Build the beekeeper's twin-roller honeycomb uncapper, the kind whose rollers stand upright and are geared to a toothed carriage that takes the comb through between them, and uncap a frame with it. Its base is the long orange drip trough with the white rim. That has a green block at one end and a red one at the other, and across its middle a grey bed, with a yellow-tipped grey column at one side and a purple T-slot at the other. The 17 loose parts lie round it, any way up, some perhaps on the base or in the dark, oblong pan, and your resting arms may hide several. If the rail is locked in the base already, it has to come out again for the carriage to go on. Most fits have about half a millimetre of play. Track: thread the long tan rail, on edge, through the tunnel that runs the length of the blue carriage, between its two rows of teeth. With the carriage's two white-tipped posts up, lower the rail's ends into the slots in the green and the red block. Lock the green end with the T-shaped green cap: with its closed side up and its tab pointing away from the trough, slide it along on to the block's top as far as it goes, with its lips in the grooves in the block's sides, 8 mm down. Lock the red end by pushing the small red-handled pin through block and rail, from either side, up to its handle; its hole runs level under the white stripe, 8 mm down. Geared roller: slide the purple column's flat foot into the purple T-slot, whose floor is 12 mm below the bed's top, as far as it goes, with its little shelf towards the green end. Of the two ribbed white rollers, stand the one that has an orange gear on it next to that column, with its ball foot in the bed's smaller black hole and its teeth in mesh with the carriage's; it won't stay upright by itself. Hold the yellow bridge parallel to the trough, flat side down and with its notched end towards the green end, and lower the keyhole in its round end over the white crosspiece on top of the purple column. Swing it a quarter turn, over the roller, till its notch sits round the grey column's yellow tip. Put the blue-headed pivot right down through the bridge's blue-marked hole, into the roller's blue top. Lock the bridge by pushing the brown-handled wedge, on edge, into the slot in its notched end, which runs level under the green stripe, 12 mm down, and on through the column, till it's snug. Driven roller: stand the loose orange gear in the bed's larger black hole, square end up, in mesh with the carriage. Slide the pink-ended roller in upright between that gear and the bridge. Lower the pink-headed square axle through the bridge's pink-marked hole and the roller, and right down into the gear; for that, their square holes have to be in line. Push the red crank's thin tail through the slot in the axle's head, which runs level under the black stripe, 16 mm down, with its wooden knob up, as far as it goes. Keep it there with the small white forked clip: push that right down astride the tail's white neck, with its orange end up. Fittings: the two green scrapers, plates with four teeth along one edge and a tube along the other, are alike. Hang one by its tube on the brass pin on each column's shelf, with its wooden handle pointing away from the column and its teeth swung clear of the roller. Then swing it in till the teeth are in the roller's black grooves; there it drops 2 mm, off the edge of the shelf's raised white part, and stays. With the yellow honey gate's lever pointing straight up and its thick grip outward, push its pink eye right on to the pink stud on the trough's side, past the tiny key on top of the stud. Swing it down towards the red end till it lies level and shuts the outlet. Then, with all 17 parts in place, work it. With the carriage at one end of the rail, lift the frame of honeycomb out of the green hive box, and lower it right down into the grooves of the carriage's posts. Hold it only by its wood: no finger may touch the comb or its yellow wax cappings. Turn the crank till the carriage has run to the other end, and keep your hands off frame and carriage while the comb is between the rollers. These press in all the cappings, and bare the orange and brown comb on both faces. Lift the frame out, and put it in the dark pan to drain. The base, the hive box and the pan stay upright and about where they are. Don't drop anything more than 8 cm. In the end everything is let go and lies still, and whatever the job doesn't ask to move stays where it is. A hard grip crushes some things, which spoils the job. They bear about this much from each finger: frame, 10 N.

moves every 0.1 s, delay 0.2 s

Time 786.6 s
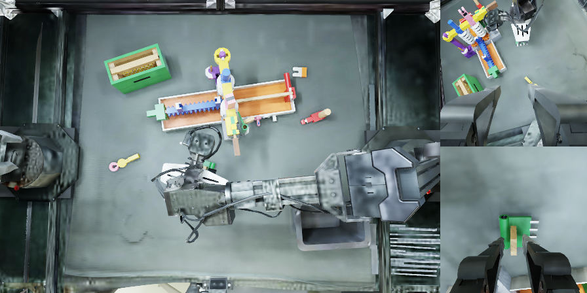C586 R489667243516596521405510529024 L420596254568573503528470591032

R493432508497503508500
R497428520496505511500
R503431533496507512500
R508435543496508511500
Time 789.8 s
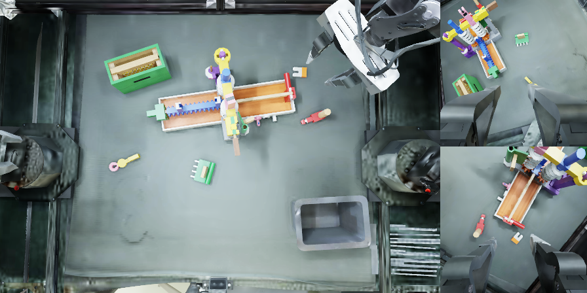C586 R547622291477597500442486580045 L420596254568573503528470591032

R520523497497507501500
R521529494496507502500
R525535493495509502500
R519526496497507501500
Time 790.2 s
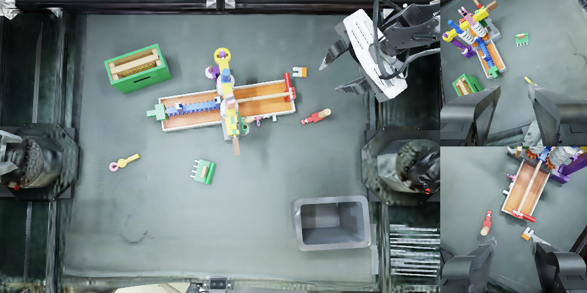C586 R554630290475597499450488586045 L420596254568573503528470591032

R516527493496506500500
R517533490496506500500
R520538489495508500500
R515527492496506500500
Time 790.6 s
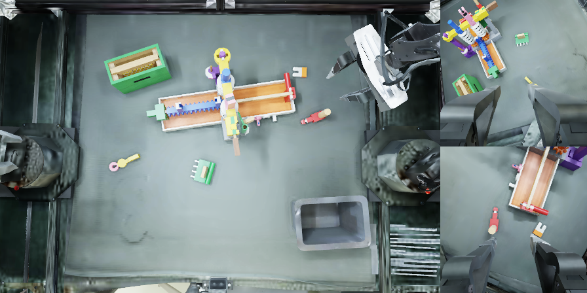C586 R560639288473596497457490590045 L420596254568573503528470591032

R512528491496505499500
R511531489496504499500
R510532489496504499500
R510529491495504499500
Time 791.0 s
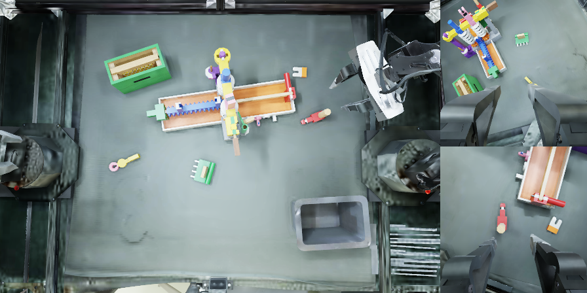C586 R564648285473596496463493593045 L420596254568573503528470591032

R507521493496503499500
R505518495497502498500
R504518494497501498500
R503518494497501498500
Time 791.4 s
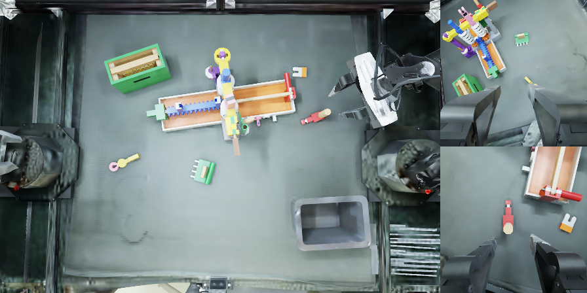C586 R566654283472596495466496594045 L420596254568573503528470591032

R502516494497501499500
R502515494497500499500
R503512494
R502512495
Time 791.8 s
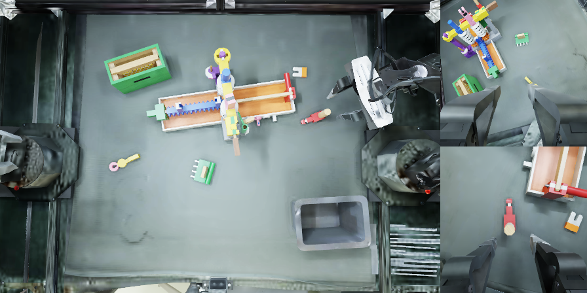C586 R566657283473596494468497595045 L420596254568573503528470591032

R501513495
R500514495
R501511495
R502508495
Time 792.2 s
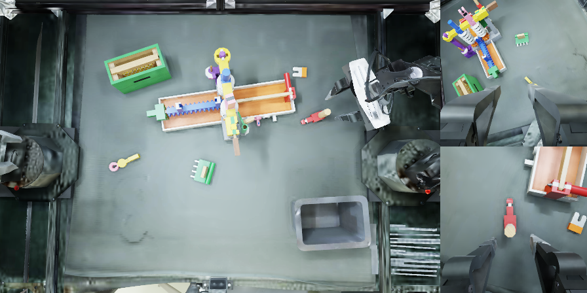C586 R566660283473596494468497595045 L420596254568573503528470591032

R502506495
R503506495
R503507495
R502506495
R502506495
R502506495
R503506496
R503506496
R503506496
R503506496
R502506496
R502505497
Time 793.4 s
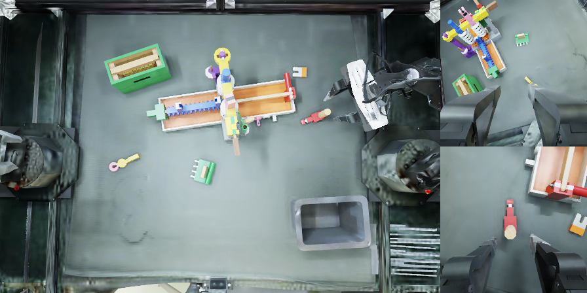C586 R566661282473596493467498594045 L420596254568573503528470591032

R501503498
R501502498
R501502498
R501502498
R501502498
R501502498
R501502499
R501502499
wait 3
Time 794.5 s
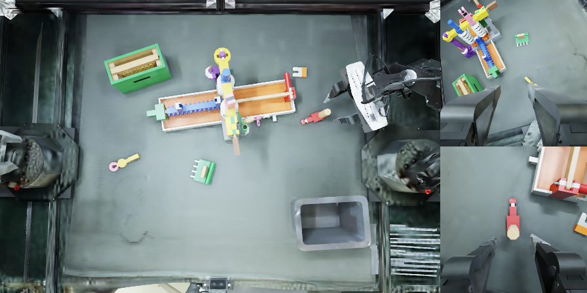C586 R566662282474596492467499594045 L420596254568573503528470591032

R500503499
R499506499
R498508499
R497508498
R497508498501500499500
R497508498
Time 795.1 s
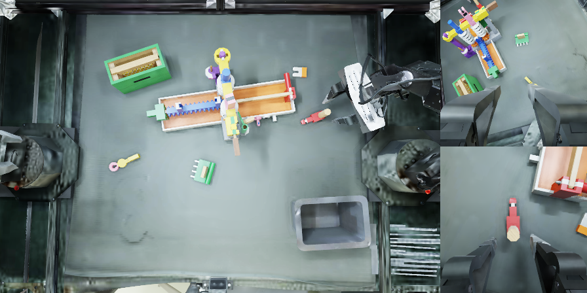C586 R566664282474596492467499595045 L420596254568573503528470591032

R498508499
R499508499
R499508499
R498508499
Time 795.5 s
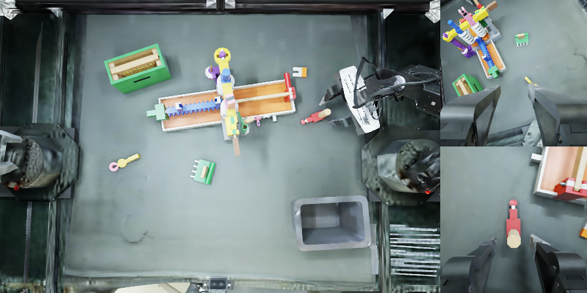C586 R565667281474596493467498594045 L420596254568573503528470591032

R498508499
R498507499
R499507498
R498508498
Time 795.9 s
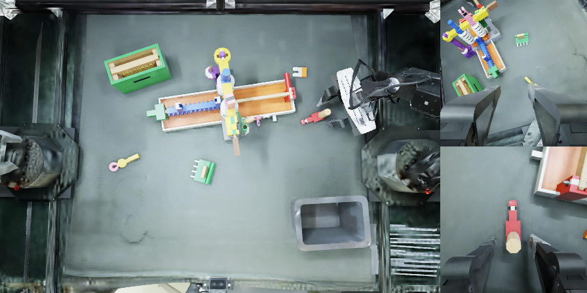C586 R564669281474596493468499595045 L420596254568573503528470591032

R499507498
R499505499
R500504499
R500504499
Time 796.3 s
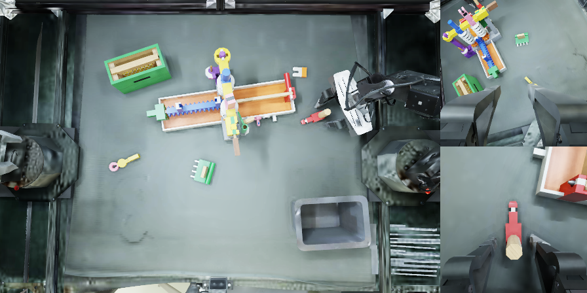C586 R564672281474596493468499595045 L420596254568573503528470591032

R499504499
R499504499
R499504499
R500503499
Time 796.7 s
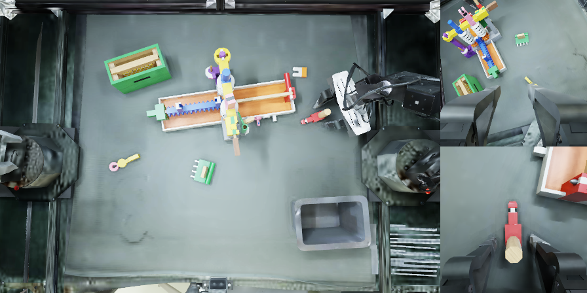C586 R564673281474596493468499595045 L420596254568573503528470591032

R500500500
hold
hold
hold
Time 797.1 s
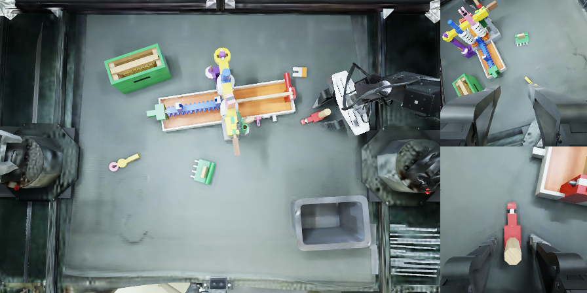C586 R563673281474596493468498595045 L420596254568573503528470591032

R500501499500500500460
R500501499500500500460
R500500500500500500469
R501500501500500500479
R501500501500500500480
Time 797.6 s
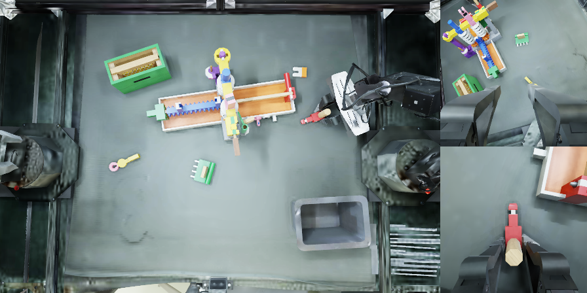C586 R563673281474596493468499595022 L420596254568573503528470591032

R500500501500500500480
R501500501
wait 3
R501486501
R500472501
R492455506
R484446511
R472446516
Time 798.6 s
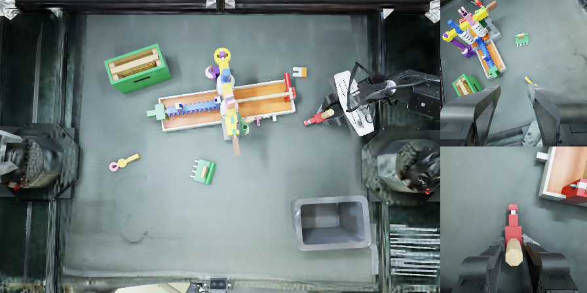C586 R563666280475596491468500595022 L420596254568573503528470591032

R463448517
R457451517
R455454515501500501490
R452455513
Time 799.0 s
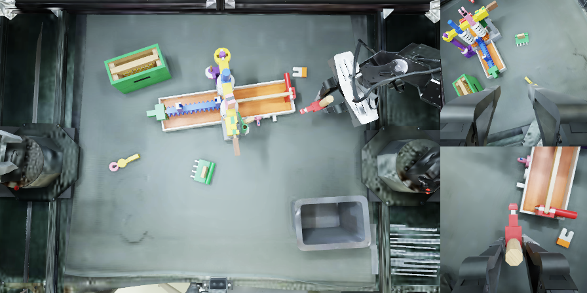C586 R553649285475596491468500595022 L420596254568573503528470591032

R450455509
R448458505501501502490
R446460502
R455471499
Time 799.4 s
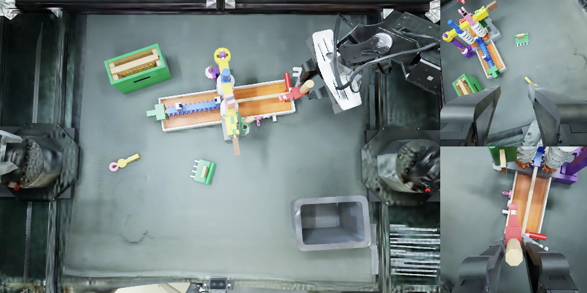C586 R537635288475596491469501595022 L420596254568573503528470591032

R467481497
R476487497
R481489498
R486490499
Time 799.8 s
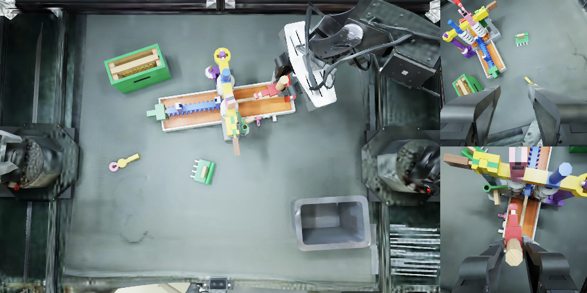C586 R525630287475596491469501595022 L420596254568573503528470591032

R488491498
R488491498
R488491498
R489491498
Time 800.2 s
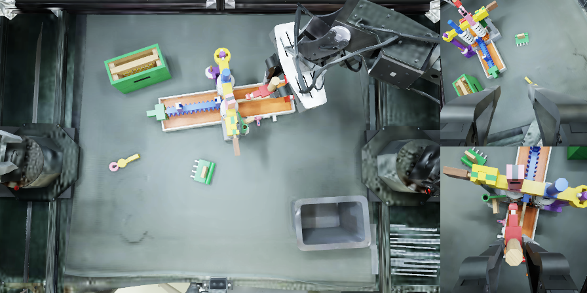C586 R521630286475596491469501595022 L420596254568573503528470591032

R489491498
R489492498500500502490
R491492499
R494491500
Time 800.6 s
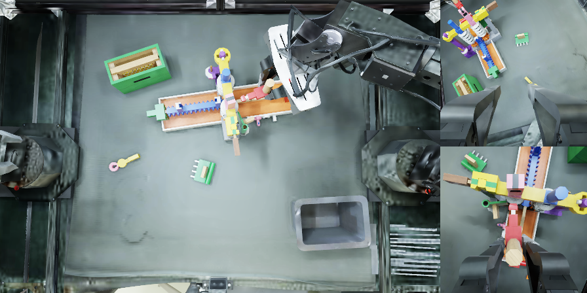C586 R519630285475596491469501595022 L420596254568573503528470591032

R495491500
R495490500
R496491500
R496491500
R496491500
R496491500
R496491500
R496491500
R498493499
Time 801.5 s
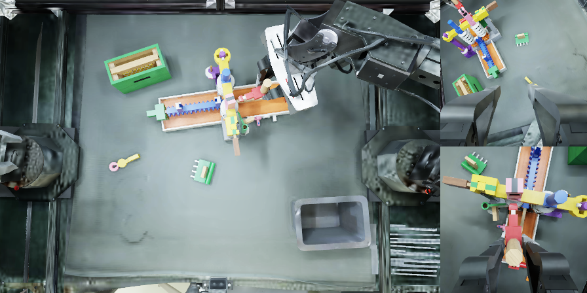C586 R518630285475596491469501595022 L420596254568573503528470591032

R498494499
R498494499
R498494500
R498494500
R499495499
R499495499
R499495499
R499495499
R499495499
R499495499
R499495500
R499495500
R499495500
R499495500
R499496500
R499496500
R499496500
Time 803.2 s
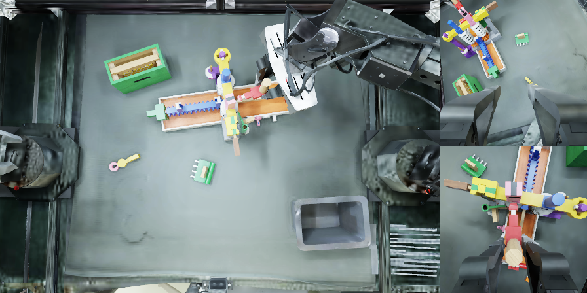C586 R517629285474596491469501595022 L420596254568573503528470591032

R499496500
R499497500
R499497500
R499497500
R500497500
R498497499501501501490
R497498499502502502490
R497498499
hold
R502501499
R502501500
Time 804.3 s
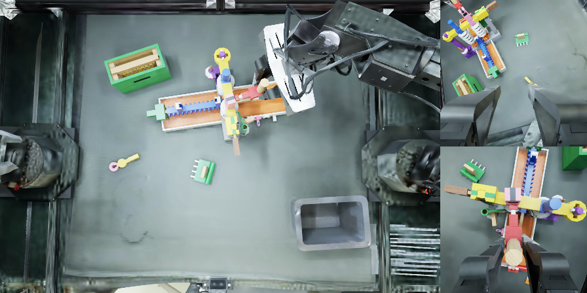C586 R516628285472596492470499596022 L420596254568573503528470591032

R502502499
R502502499
R502502499
R502502499
R502502499
R502501499
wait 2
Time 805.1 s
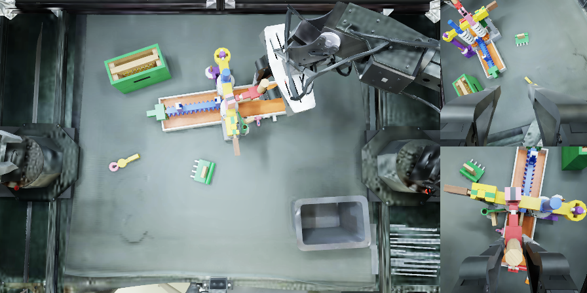C586 R516628285472596493471499596022 L420596254568573503528470591032

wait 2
R499500500
R497498499
R497498499
R498499500
R498498501
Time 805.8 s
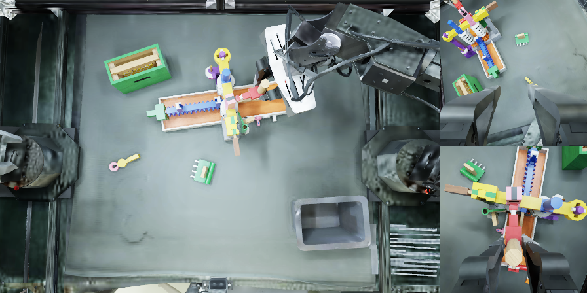C586 R516628284472596493470499596022 L420596254568573503528470591032

R498498501
R498498501
R498498501
R498498501
R497498501
R498498501
R498498501
R498498501
R498499501
R498498501
R498498502
R497498501
R497498501
R498499502
R498499502
R498499502
R498498502
R498499502
R498499501
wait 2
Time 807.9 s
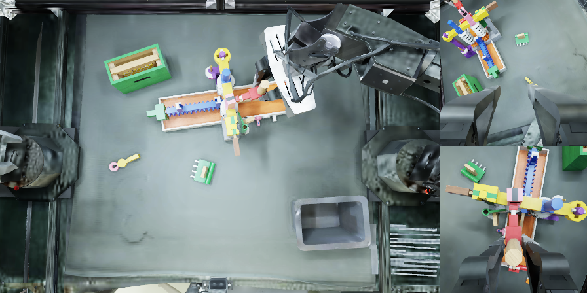C586 R516627284472596493470499595022 L420596254568573503528470591032

R498500501
R498500502500500501490
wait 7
R499501500
R497501499
R496500499
R495499499
R496500499
R498500499
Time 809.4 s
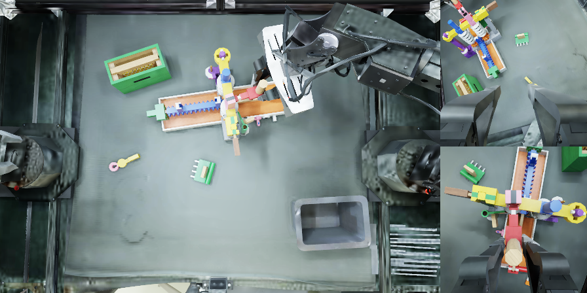C586 R515628285472596493470499595022 L420596254568573503528470591032

hold
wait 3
R499499498
R499500498
hold
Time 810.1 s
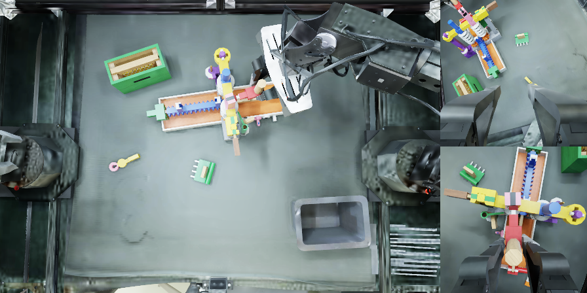C586 R515628284472596493470499596022 L420596254568573503528470591032

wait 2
R498499499
R497498498
R497499499
hold
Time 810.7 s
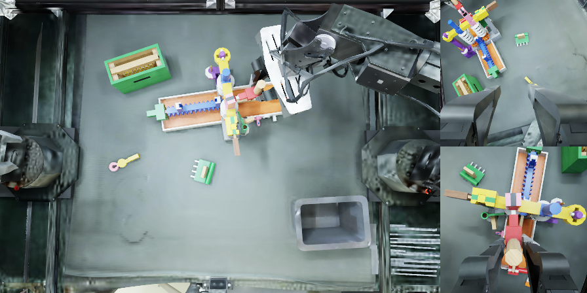C586 R514628284472596493471498596022 L420596254568573503528470591032

hold
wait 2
R498500499499499500507
R496500498
R495500497
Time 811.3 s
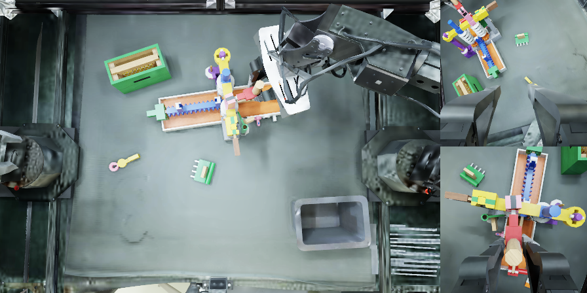C586 R514627284472596493470499595022 L420596254568573503528470591032

R494500497
R493499497
R494499498
R494500498
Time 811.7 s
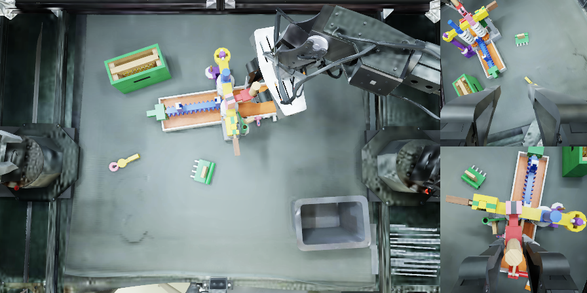C586 R512627283472596492470499595022 L420596254568573503528470591032

R494500498
R494500498
R496500498
R496499498
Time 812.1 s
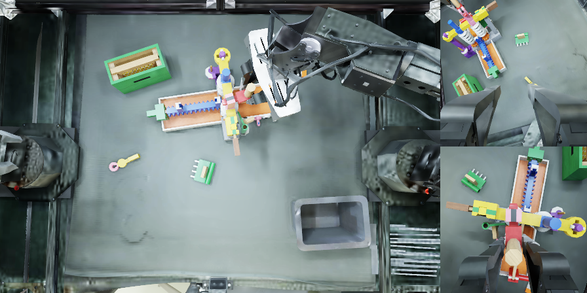C586 R509627282472596492470499595022 L420596254568573503528470591032

R496500498
R498500499
hold
hold
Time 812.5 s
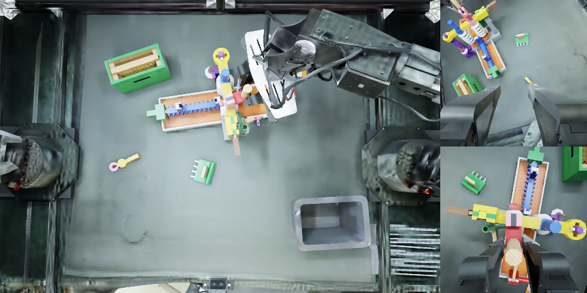C586 R508628282472596492470499595022 L420596254568573503528470591032

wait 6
R499500500500500500515
R500500500500500500515
R500500500500500500509
R502501502
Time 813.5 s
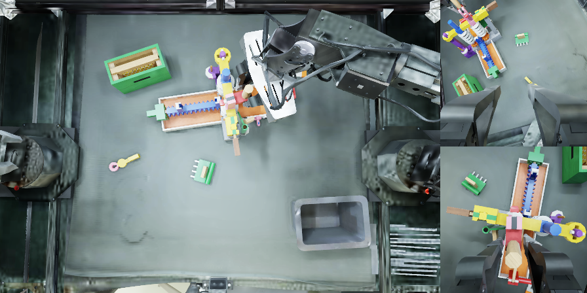C586 R508627281471595492469499595035 L420596254568573503528470591032

R502501503
R502501502
R502501502
R507486503
R511471505
R516467509502496499500
R519469513504491500500
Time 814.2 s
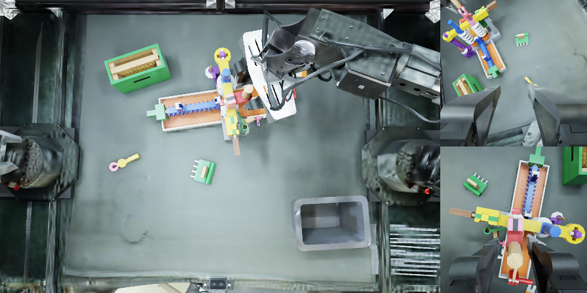C586 R508624281472596491468500595036 L420596254568573503528470591032

R519483516506486500500
R517495517507483500500
R515502516507481500500
R516506515507481499500
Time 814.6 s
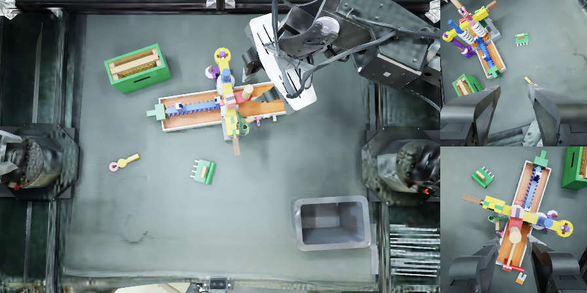C586 R513617283473596492452494587036 L420596254568573503528470591032

R517508515506482498500
R518510515506482498500
R518511515506481498500
R518512515506481498500
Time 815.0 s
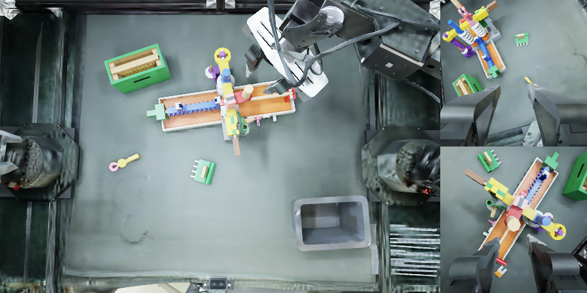C586 R517619287475597493431488571036 L420596254568573503528470591032

R518512514506481498505
R518513514505481497505
R518512514505481497505
R518514514505482497500
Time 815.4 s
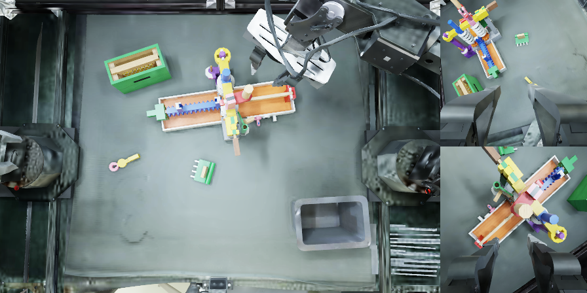C586 R521623290478597494414484549040 L420596254568573503528470591032

R518516514505482497500
R518516513504481497500
R519516514504481497500
R518515514504481497500
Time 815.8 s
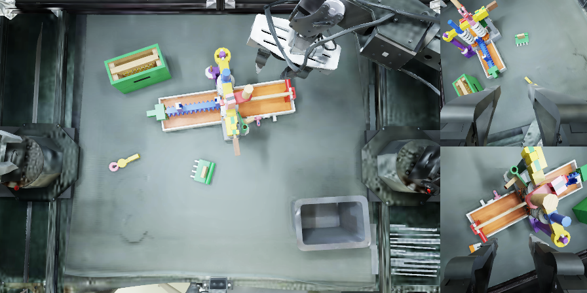C586 R526627294481598495405483524042 L420596254568573503528470591032

R518516513504481496505
R519517512503481496505
R519518512503481496500
R519517513503481496500
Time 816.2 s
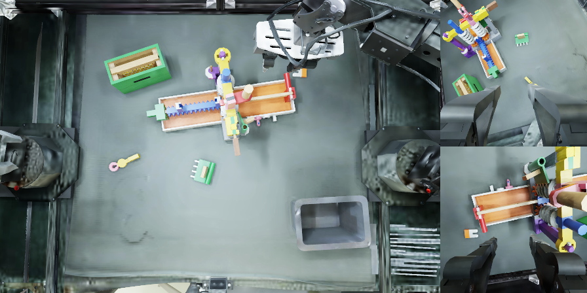C586 R531630298484599496401484497046 L420596254568573503528470591032

R519517512503481496500
R519518512502481496500
R519518511502480496500
R520518511502480496500
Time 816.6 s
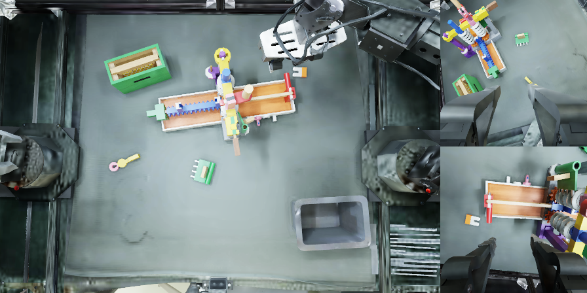C586 R535634302487599497405487470046 L420596254568573503528470591032

R520518510501481496506
R520517510501481496506
R520517510501481496500
R519517510501481496500
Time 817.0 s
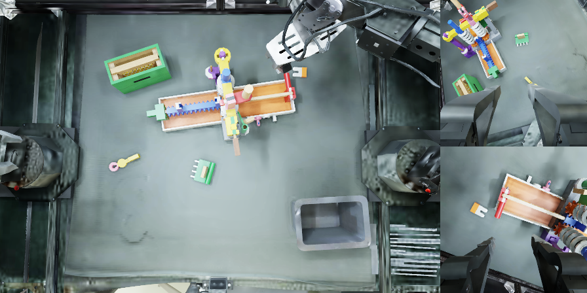C586 R540639306491600498417491445051 L420596254568573503528470591032

R520518509501481496500
R520518508501480496500
R521518508500480496500
R520518507500481496500
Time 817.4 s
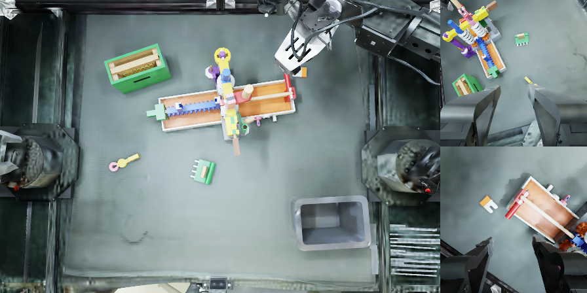C586 R544643309495600499434496425052 L420596254568573503528470591032

R520519507500481496500
R520519506499481496500
R521519507499480496500
R522519506499481496500
